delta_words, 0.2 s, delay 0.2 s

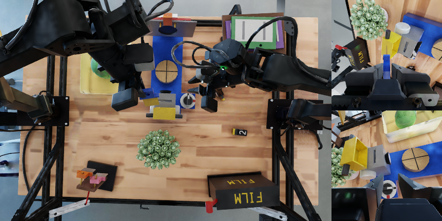R 73 573 96, -70 71 -9, 12 24 96, 24. L -70 471 62, 38 80 -46, -7 52 85, 12. Camera 737, -2 100 3, 100 2 0

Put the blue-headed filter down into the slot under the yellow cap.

R right 0 tipaway 0 open 1 L right 10 down 22 away 6 tipaway 7 cw 1 close 12
